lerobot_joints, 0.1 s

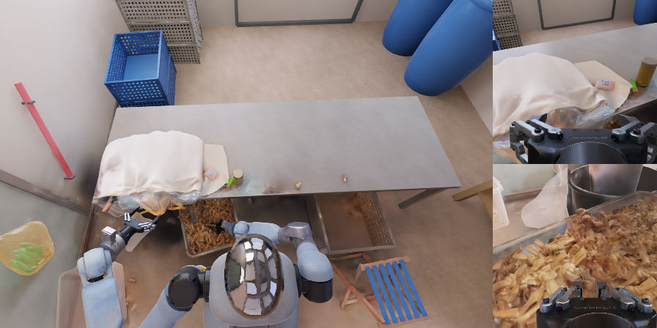R joints -28 83 -65 61 39 -6 4, 335 249 -251, 26 73 -64, 94 -34 0, 20. L joints 128 -51 -110 -123 -52 35 51, 307 445 242, 76 -32 -56, -40 -92 -1, 103. Camera 9 14 1273, 45 -2 -89, -4 -100 0
{"right_j1.pos": -28.1, "right_j2.pos": 82.9, "right_j3.pos": -65.0, "right_j4.pos": 61.0, "right_j5.pos": 39.1, "right_j6.pos": -5.8, "right_j7.pos": 3.9, "right_grip.pos": 19, "left_j1.pos": 128.3, "left_j2.pos": -50.7, "left_j3.pos": -110.2, "left_j4.pos": -122.7, "left_j5.pos": -52.1, "left_j6.pos": 34.8, "left_j7.pos": 51.1, "left_grip.pos": 100}

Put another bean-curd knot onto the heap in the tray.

{"right_j1.pos": -28.4, "right_j2.pos": 83.8, "right_j3.pos": -65.2, "right_j4.pos": 59.7, "right_j5.pos": 38.6, "right_j6.pos": -6.1, "right_j7.pos": 4.1, "right_grip.pos": 0, "left_j1.pos": 128.3, "left_j2.pos": -50.7, "left_j3.pos": -110.2, "left_j4.pos": -122.7, "left_j5.pos": -52.1, "left_j6.pos": 34.8, "left_j7.pos": 51.1, "left_grip.pos": 100}
